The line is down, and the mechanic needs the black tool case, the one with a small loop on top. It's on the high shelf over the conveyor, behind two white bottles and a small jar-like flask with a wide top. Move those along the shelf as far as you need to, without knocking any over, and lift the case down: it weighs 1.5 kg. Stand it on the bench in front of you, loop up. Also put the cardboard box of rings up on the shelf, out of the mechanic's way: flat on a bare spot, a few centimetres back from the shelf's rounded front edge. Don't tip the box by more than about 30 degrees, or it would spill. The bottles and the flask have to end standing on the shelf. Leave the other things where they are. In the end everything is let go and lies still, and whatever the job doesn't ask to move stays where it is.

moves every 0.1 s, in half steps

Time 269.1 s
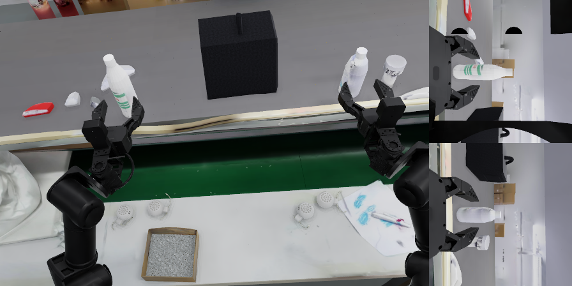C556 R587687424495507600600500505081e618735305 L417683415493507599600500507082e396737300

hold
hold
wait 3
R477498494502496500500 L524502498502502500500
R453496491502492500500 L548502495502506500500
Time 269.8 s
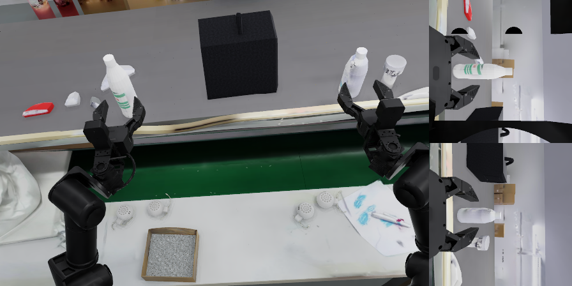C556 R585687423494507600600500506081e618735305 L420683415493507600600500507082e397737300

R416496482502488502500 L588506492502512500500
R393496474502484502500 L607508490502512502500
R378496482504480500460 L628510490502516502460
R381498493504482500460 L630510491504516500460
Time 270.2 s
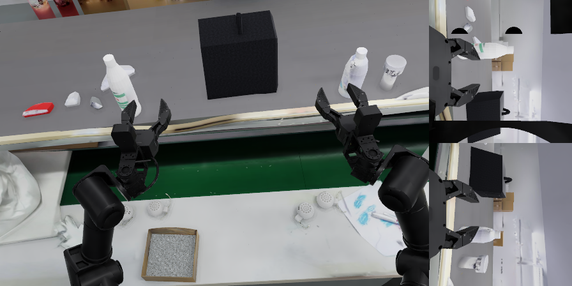C556 R569687419485505599599500515074e614737308 L438684413501505600600500499076e402740304

R393496510504482500460e447510537 L613510509504516500460e554522535
R408494525504482502460e449506535 L601512526502516500460e553514533
R431500559502484502460 L576512555500514500460
R448504583502486502467 L556510579502514500467
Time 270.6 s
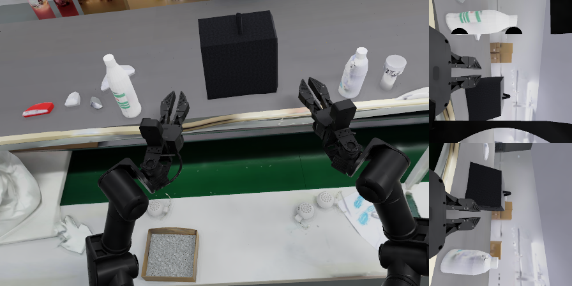C556 R549687427472502596596500528010e604737315 L460686421513503599599500487011e413742311

R462508608502488502483 L532512603502512500482
R468510622502488500500 L520514619502512500500
R472510623500490500500 L512514625500512500500
R473508617500490500500 L508514626500510500500
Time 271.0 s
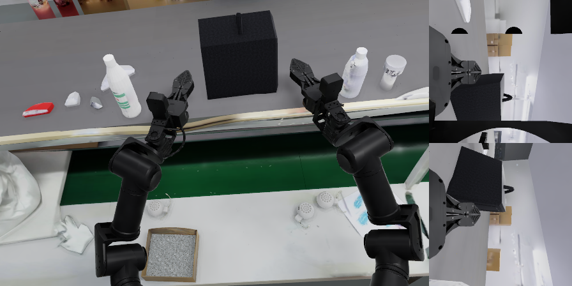C556 R544689448464501593593500536000e595731320 L464688441522501597597500478000e419736315

R473504595500492502500 L508510606500506498500e569448531
R477504577500494500500e420448524 L508510586500506498500e573446525
R468498547 L521504554
R460496526500498502500 L523502534
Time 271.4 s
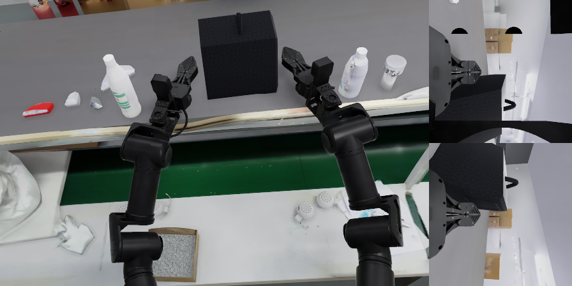C556 R538690464460501592592500540000e580722325 L468690459527500596596500473000e432726321

R463492510 L530496515
R468496503 L525496508
R482496500 L510496503
R484496498 L504498502
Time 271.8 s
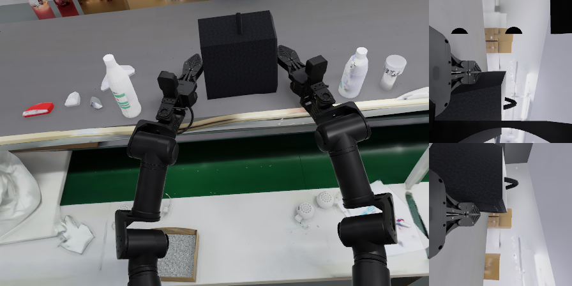C556 R536690466460500592592500540000e577720326 L471690461526500596596500474000e436724321

R484496498 L506496499
R484496498 L506496499
R484496498 L506496499
R485496495 L506496497
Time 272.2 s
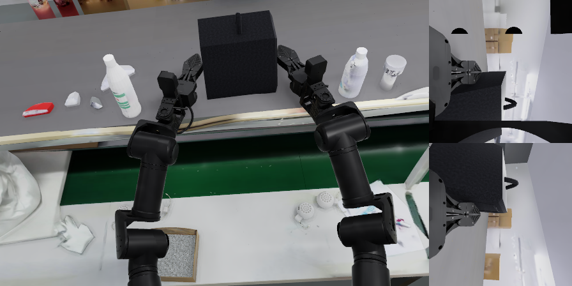C556 R535690466461500592592500539000e576720326 L471690461526500597597500474000e436723321

R485496495 L508496497
R486496497 L508496497
R482496496 L512498499
R476496496 L518498498
R473496495 L522498500
R469496495 L524498498
R472496485 L527498487
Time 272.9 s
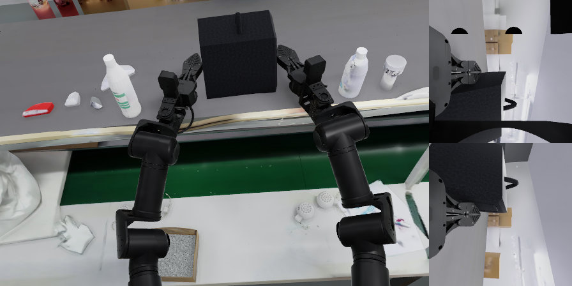C556 R535690466462500593593500538000e577720326 L470690461524500597597500476000e436724321

R475496474500494500500 L530498477
R480496458500492502500 L534498461500508500500
R483496449502494502500 L539498450500508500500
R485496445502494500500 L541496446502506500500
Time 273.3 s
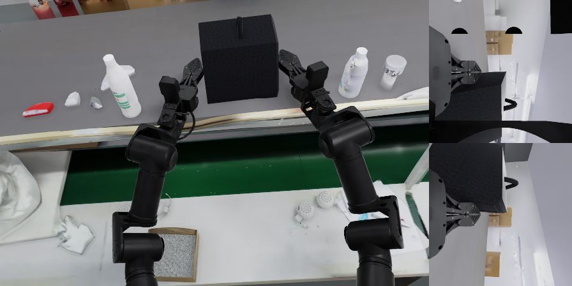C556 R536690459462500593593500538000e583726325 L471690455523501597597500477000e431729320

R485496445502492500500 L541496446502506500500e469530491
R483496453502492502500 L540498454502508500500e475518492
R482496462500494502500 L537498464500508502500
R478496476 L534500477500508500500
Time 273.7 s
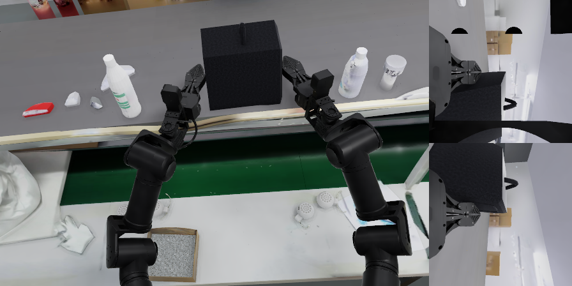C556 R538690453462500593593500538000e588731323 L473690448524500597597500476000e427733319

R475496486500494500500 L531498487500508500500
R473496491502492500500 L529500491500506498500
R473496491502492500500 L527500491500506498500
R473496491500494500500 L527500491500506500500
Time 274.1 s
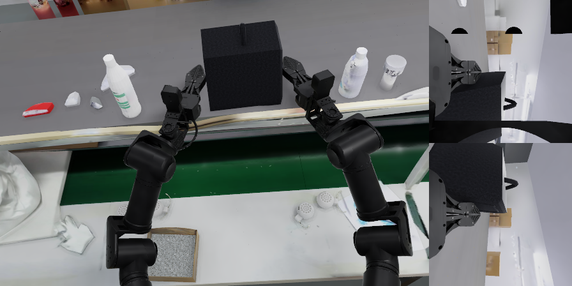C556 R538690452462500592592500538000e589731323 L473690448524500597597500476000e426733319

R473498491 L529500491500506500500
R473496491500494500500 L529498491500506500500
R473496491502494500500 L527498493500508500500
R473496491502494502500 L527500493500508500500
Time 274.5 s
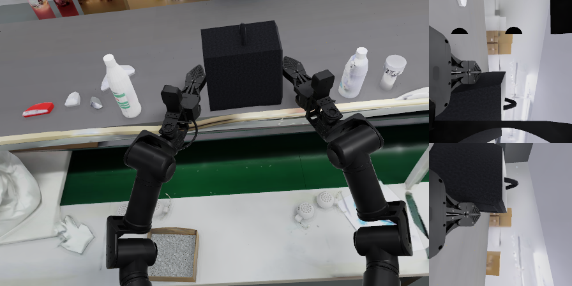C556 R538690452462500593593500538000e589731323 L473690448524500597597500476000e426733319

R473496491500494502500 L527500493500506500500
R473498491500492500500 L527500491
R473498491500492500500 L527500491
R473496491500494500500 L527500493500506500500
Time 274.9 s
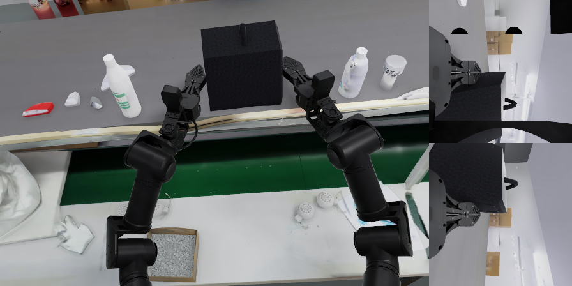C556 R538690452462500592592500538000e589731323 L473690448524500597597500476000e426733319

R473498491 L529498493500506500500
R473498493500494500500 L529500493500506500500
R473496493500494500500 L527500493500506500500
R473498493500494500500 L527500493500506500500
R473496491500494500500 L529500493500506500500
R473496491500494502500 L529500493500506500500
R499494492 L505498489500506500500
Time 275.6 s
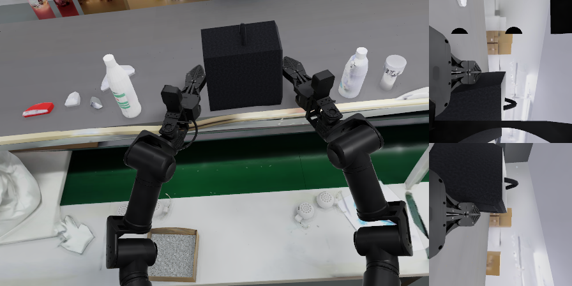C556 R538690452462501593593500538000e589731323 L473690448524500597597500476000e426733319

R523492492502496500500 L483496488500506500500
R537482484502500500500 L460494478
R551476485502506502500 L437498474
R533452467504510502500 L439500452
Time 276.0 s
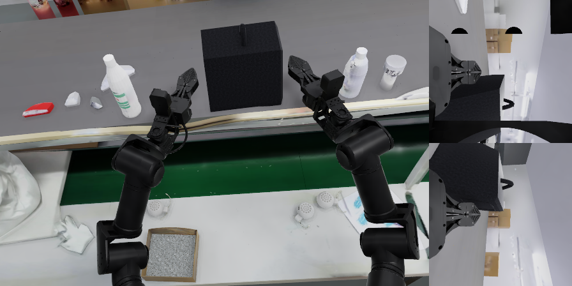C556 R542686449460499592592500540000e592731321 L468688444527500596596500473000e420734316

R513434448506514501500 L453500428498496500500
R493408426510514503500 L453498404498494500500
R490396419513516505500 L447496391498494500500e454546462
R469404431512514503500e453492517 L443496387498494502500e460544464
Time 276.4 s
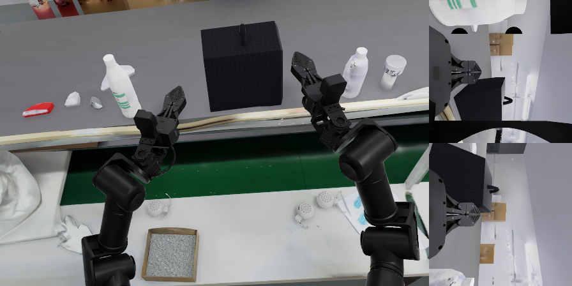C556 R543672437471494596596500529000e592730321 L459689426524502597597500476000e410742309

R453422448512514503500e438490520 L445496385498494500500
R421452473510514503540 L443494393498494500500
R403470493510514503540 L448494401498494502500
R380490510508512501540 L457496428
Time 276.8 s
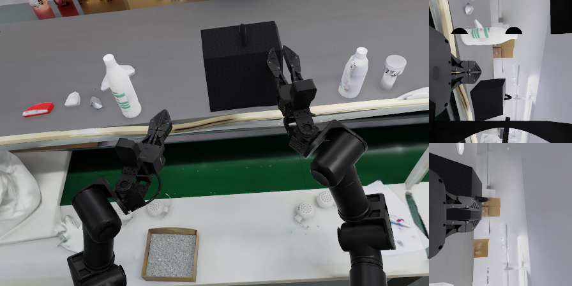C556 R526660431483485597598500517031e576729326 L450688402522505597598500478000e402747302

R380502522508514501525 L467496449
R403506519506510499513 L480502476
R429508515502508500506e460476500 L487500493
R475500508502506500500e490478501 L494504501
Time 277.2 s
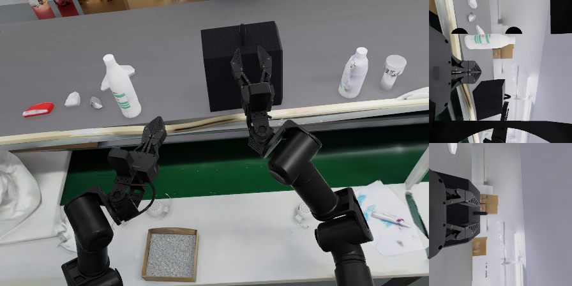C556 R508661433489481598599500511049e563726326 L447687397521504598598500479000e400748300

R494498505 L494504501
R508498503 L494504501
R513498505 L494502501
R513498505
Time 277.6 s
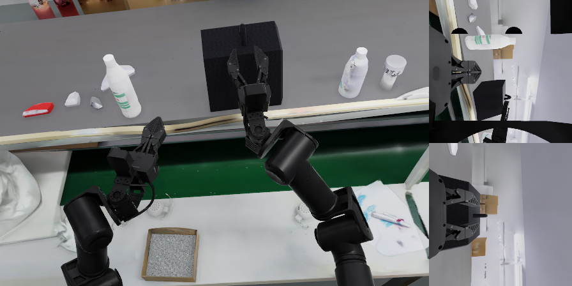C556 R507660433489481598599500511049e563725326 L447688397521505598598500479000e400748300

R512498503
R508498501
R504500502
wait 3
R499500526
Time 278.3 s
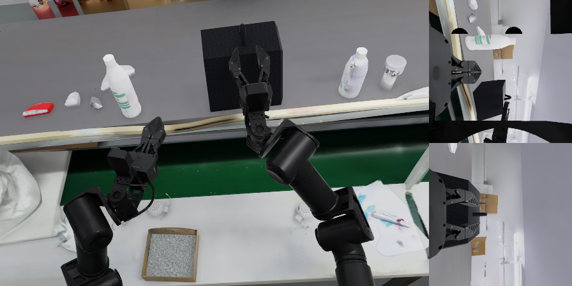C556 R508660434490481598599500511049e563725326 L446688397521505598598500479000e400748299

R495500553
R489502571
R483502578
R487502572e463434490
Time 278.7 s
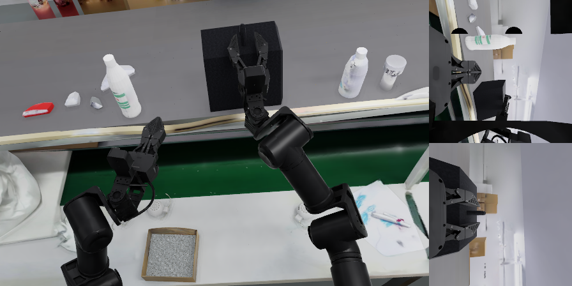C556 R508660447490480597599500511049e557718326 L446688397521505598598500479000e400748299

R488502559e470416485
R497494532500500498460
R503490508502502496460
R496498498500500498460
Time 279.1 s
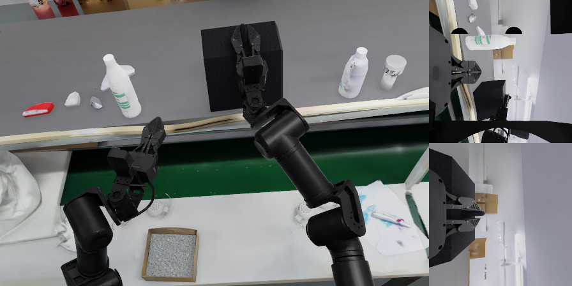C556 R507660455489481598599500511022e554707324 L446688397521505598598500479000e400748299

R496502498500500500478
R498502500500500500485
R498502500500500500485
R498502500500500500485
R499484494
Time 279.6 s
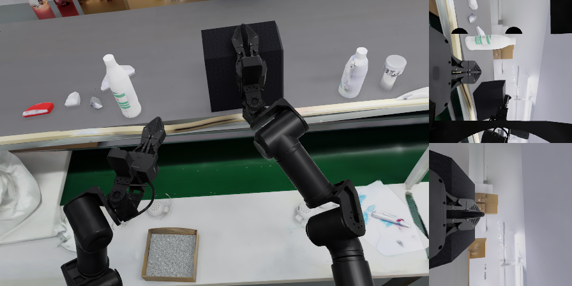C556 R506660455489481598599500511016e554707324 L446688397521505598598500479000e400748299

R501468486
R502454480
R500440476
R498442478506498501490
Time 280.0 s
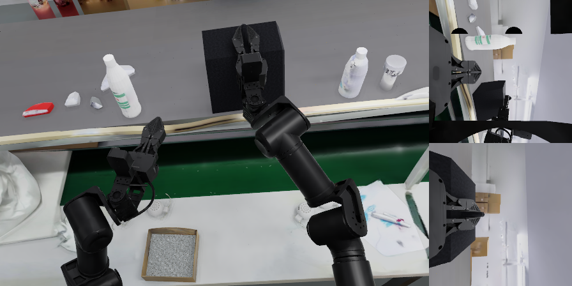C556 R507659454490485598599499510016e554705324 L446688397521505598598500479000e400748299

R498444480508498503490
R496452482508498503490
R496454484508498503490
R496452484510498503490
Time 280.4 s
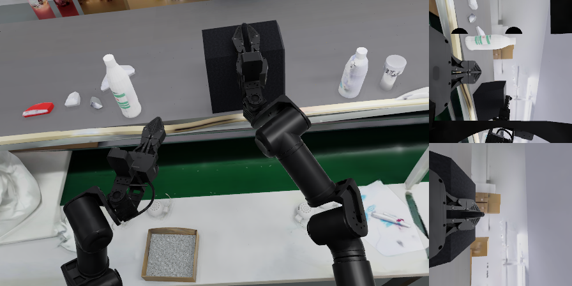C556 R507659454490485598599499510016e554704323 L446688397521505598598500479000e400748299

R496454484510498503490
R497462486508498501490
R499478492
R502490498
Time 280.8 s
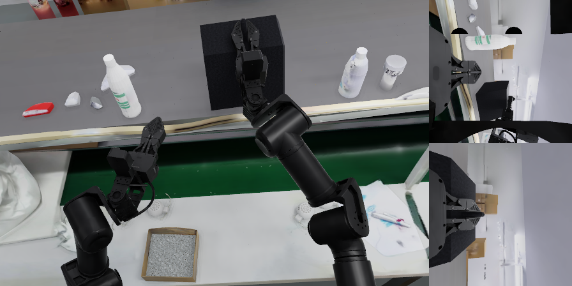C556 R506653452489482598599500511016e555704323 L446688397521505598598500479000e400748299

R502496500
hold
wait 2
R503496474
R507494447498498500490
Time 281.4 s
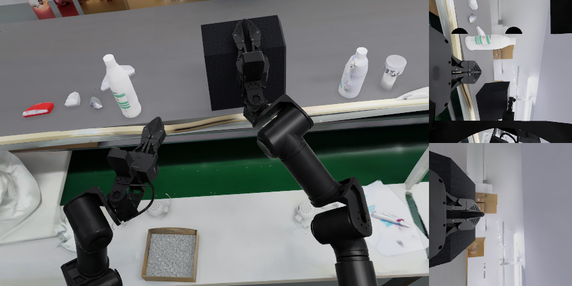C556 R508652448490481598599500511016e558705324 L446688397521505598598500479000e400748299

R509498411498494500490
R511502390498494498490
R514500378498492498490
R514496376498492500490
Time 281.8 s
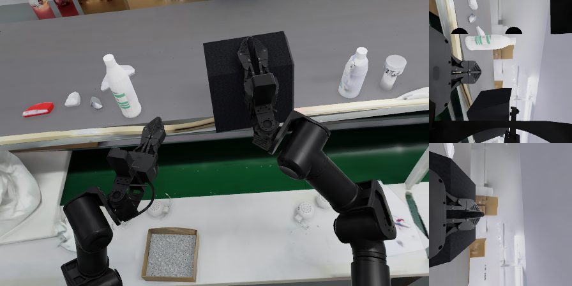C556 R510650429486482597599500514016e572711326 L446688397521505598598500479000e400748299

R516496374498494500490
R518498376498494498490
R518500378498494498490
R520502379498494498490
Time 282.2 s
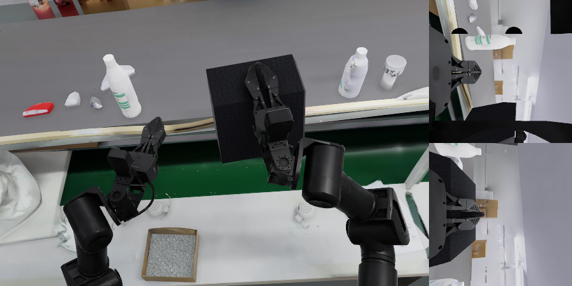C556 R513648399482483597598500518016e581716325 L446688397521505598598500479000e400748299

R516526392498494498490
R515546402
R508588433496496496490
R502610454496496496490
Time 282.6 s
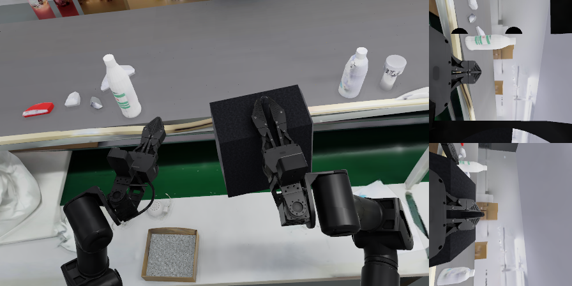C556 R515657380479483596598501522016e586724324 L446688397521505598598500479000e400748299

R500640484
R494652499
R491664507493498495490
R488664505493498495490
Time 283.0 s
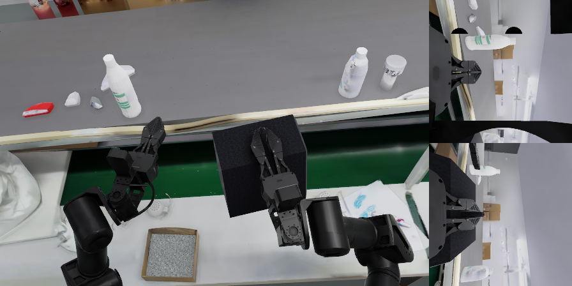C556 R514683378477483596597501523016e592744318 L446688397521505598598500479000e400748299

R492662503494500497490e516630438
R490664503494498497490e513628426
R488668501492498497490
R490668499492498497490
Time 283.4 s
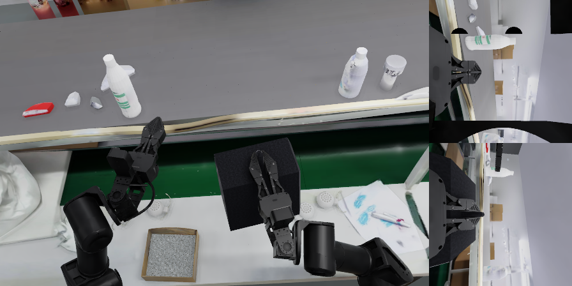C556 R513707378477483596597501523016e596764307 L446688397521505598598500479000e400748299

R490668497492498497490
R490668497492498497490e521574406
R488666499492500497490e511566408
R492670499492500497490
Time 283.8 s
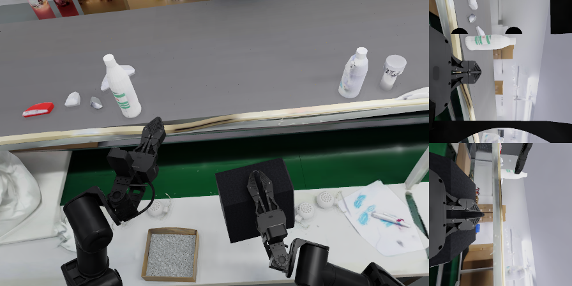C556 R511738378476484596597501525016e601778289 L446688397521505598598500479000e400748299

R489668495492500497490
R489666495492500497490
R487654495492500497490e481542433
R489642495494500497490e474542438
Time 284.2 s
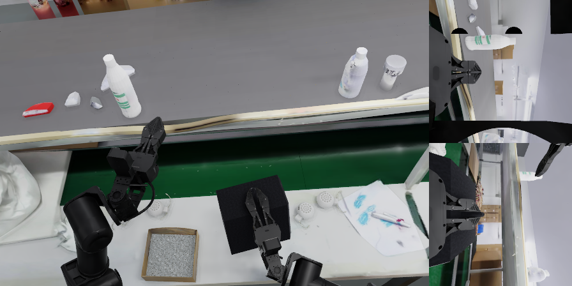C556 R509767378475487596597499525016e601784277 L446688397521505598598500479000e400748299

R493606495494500501490
R498576496
R495546494
R493536495
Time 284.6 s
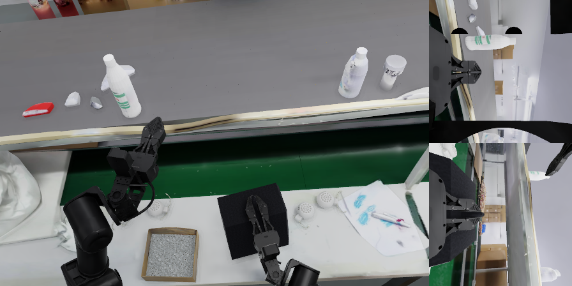C556 R510779379475488596597500525016e598788273 L446688397521505598598500479000e400748299

R493536493
R493536493
R495526492
R495514494
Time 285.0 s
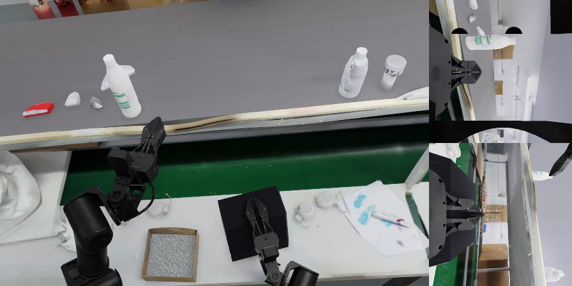C556 R510784378475488596597500525016e597788272 L446688397521505598598500479000e400748299

R493506493
R493504495
R495504494
R495506494
R495504494
R498502496
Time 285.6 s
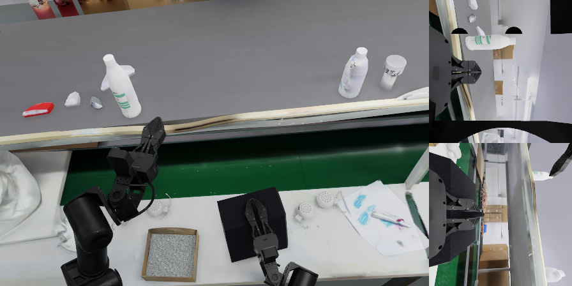C556 R509785378475489596597500525016e597789271 L446688397521505598598500479000e400748299

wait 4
R500504500
R500508500
R500510500
R500514500
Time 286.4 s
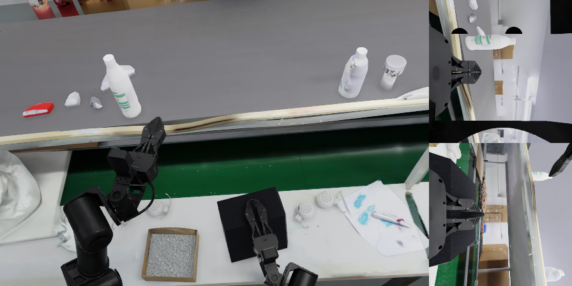C556 R509785378475488596597500525016e597789271 L446688397521505598598500479000e400748299

R500516500
R500518500
R500522500
R500524500
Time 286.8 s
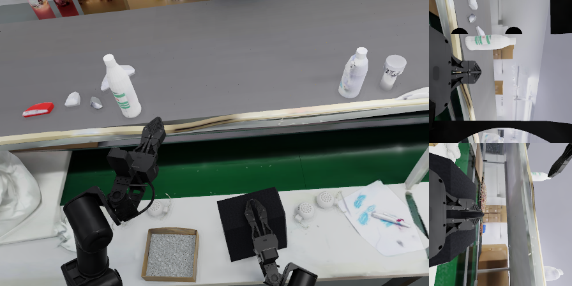C556 R509785378475487596597500525016e596789271 L446688397521505598598500479000e400748299

R500526500
R500530500
R500530500494500497490
R502530500494500497490
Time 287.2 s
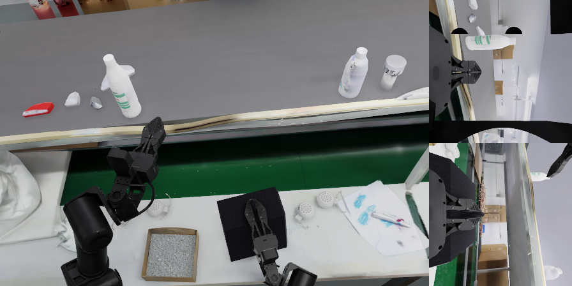C556 R509785378475486596597501525016e596789271 L446688397521505598598500479000e400748299

R502528500494500497490
R502528498494500497490
R502528498494500497490
R502528500494500497490
R502528500494500497490
R500526500496500496490
R500500500500500500490
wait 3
R500502500500500500532
R500502500500500500532
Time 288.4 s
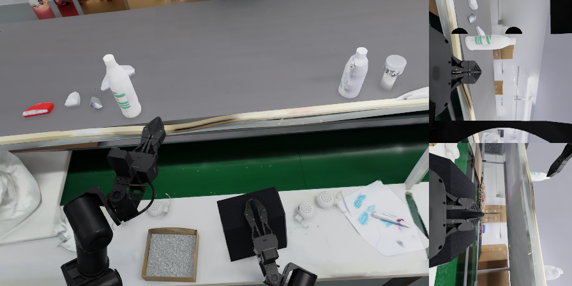C556 R509785378475486596597501525027e596789271 L446688397521505598598500479000e400748299

R500502500500500500529
R500502500500500498512
R500502500
hold
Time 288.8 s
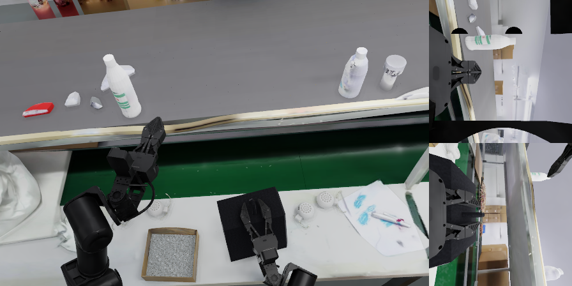C556 R509785378475486596597501525047e596789271 L446688397521505598598500479000e400748299

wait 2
R502498502
R500496502
R505484485
R509472471
R525462447
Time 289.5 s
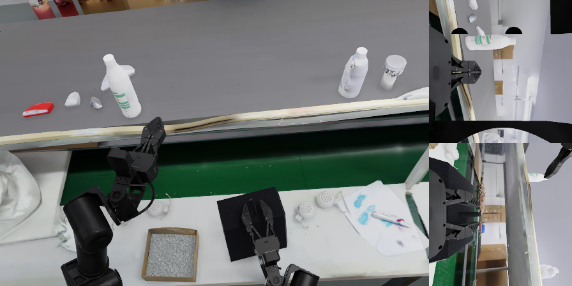C556 R510781374475486596597501525047e600788269 L446688397521505598598500479000e400748299

R538458432
R549464427
R557472428e565468445
R547482445e550472453
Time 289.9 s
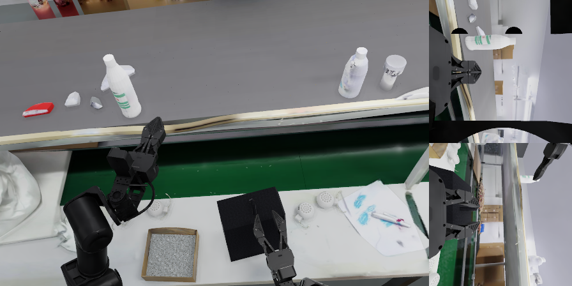C556 R520773361475486596597500525047e611782262 L446688397521505598598500479000e400748299

R534490461
R518494480
R505500493
R502500498
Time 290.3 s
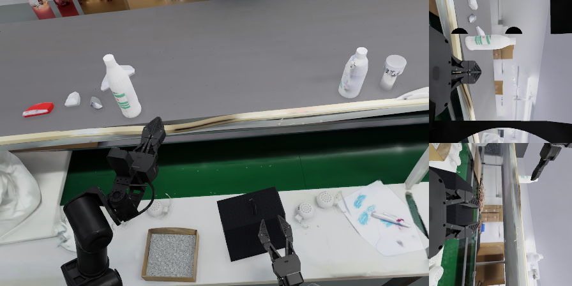C556 R523773357475486596597500525047e615780259 L446688397521505598598500479000e399749299

hold
L492514481498498500540
L482526464498496500540
L470548439498494500534
L462566423498494500515
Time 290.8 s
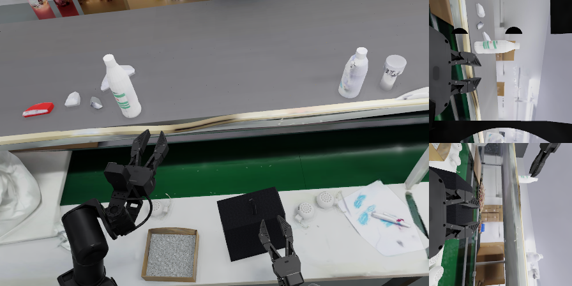C556 R523773357475486596597501525047e615780259 L442695388518506598598500482038e396755292

L458582418496492500500e462566401
L456592420496492500500e473572392
L457604428494494503500
L457608434492494501500
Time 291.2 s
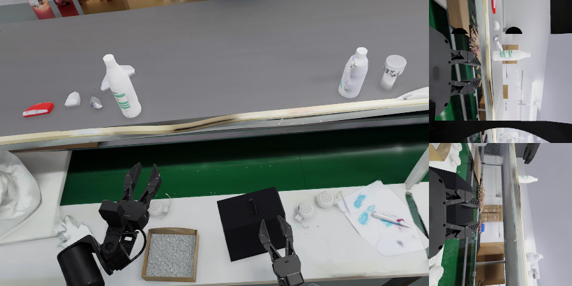C556 R523773357475486596597501525047e615780259 L435710374514509599599500485040e393767275

L460614442490494501500
L461616448490496501500e537576386
L463620453490496501500e539566368
L464624455488494501500
